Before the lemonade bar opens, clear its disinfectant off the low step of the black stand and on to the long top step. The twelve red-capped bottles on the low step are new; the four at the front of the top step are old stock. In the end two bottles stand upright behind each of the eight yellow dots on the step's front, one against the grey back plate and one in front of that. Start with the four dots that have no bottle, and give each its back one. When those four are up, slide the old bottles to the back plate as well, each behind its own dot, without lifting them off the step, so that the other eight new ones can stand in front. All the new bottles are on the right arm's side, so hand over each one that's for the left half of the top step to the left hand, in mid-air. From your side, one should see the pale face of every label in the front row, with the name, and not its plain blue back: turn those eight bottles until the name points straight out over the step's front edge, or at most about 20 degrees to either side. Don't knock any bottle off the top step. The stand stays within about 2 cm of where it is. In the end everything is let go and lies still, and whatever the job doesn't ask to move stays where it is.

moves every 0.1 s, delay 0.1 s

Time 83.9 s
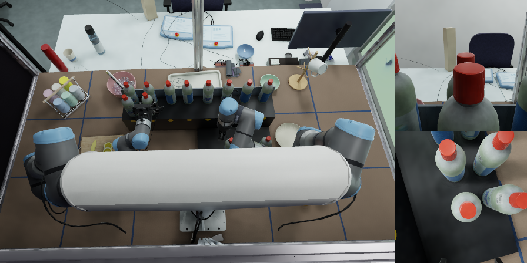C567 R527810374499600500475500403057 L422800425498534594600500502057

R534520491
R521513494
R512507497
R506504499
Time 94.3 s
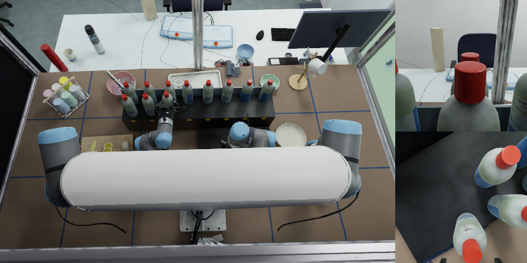C567 R537816349499600500588501452057 L450800427498534594600500502058

R500502498
hold
hold
R500498502
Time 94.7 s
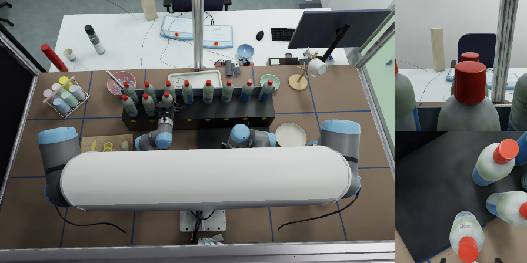C567 R537817348499600500588501452057 L450801427498534594600500502058

R500498502
R500498502
hold
hold
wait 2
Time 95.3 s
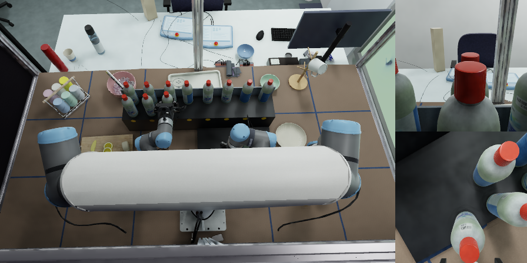C567 R537816348499600500588501452057 L450800427498534594600500502058

hold
R501507502 L500504499
R503513505 L499508500
R503522506 L499509500
R504528506 L498510500
R503527504 L498508500
R502525502 L499506500
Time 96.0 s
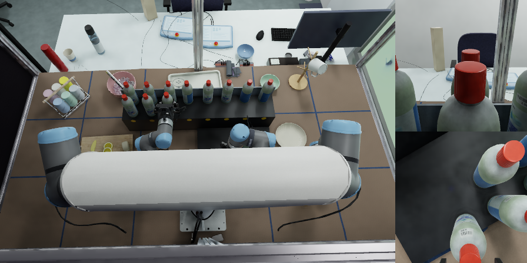C567 R538821350499600500588501452057 L450802426499534594600500502058

R501518501 L499504500
R500512500 L500503500
R500507500 L500502500
R500504500
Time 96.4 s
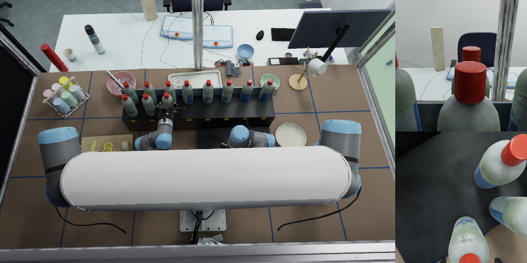C567 R538825350499600500588501452057 L450803426499534594600500502058

hold
hold
hold
hold
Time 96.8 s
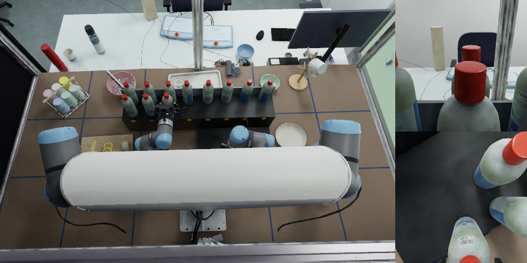C567 R538826350499600500588501452057 L450803426498534594600500502058

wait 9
R500499500500500500460 L500500500500499500530
R500499500500500500460 L500500500500499500530
R500499500500500500460 L500500500500499500530
L500500500500500500530
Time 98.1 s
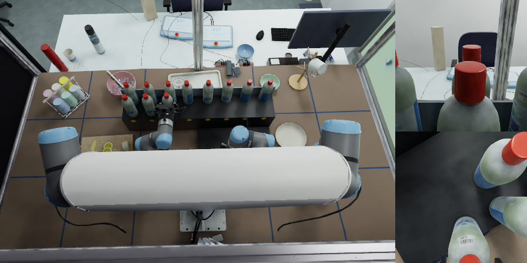C567 R538826350499600500588501452052 L450803426498534594600500502061

R500499500500500500460 L500500500500500500523
R500499500500500500460 L500501500500500500508
R500499500500500500461
R500500500500500500461
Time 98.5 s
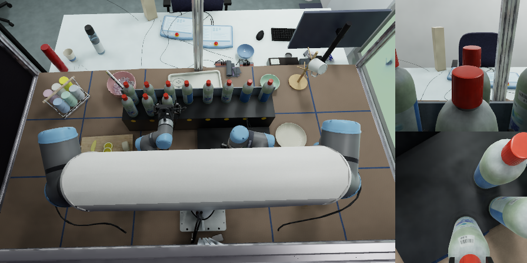C567 R538826350499600500588501452038 L450803426498534594600500502087

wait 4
R500490501
R499481501
R497463509500496500490
R495448516500491500490
R491441531500473500490
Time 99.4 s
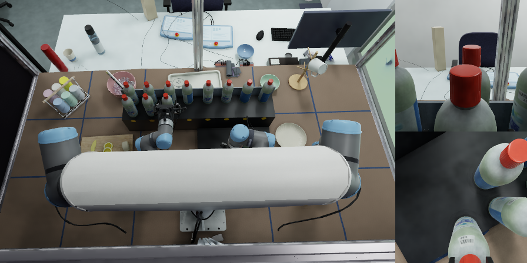C567 R537820351499600500589501453038 L450803426498534594600500502087

R488438542500457500490
R485442552500442500490
R483446558500431499490
R481450561501425499490
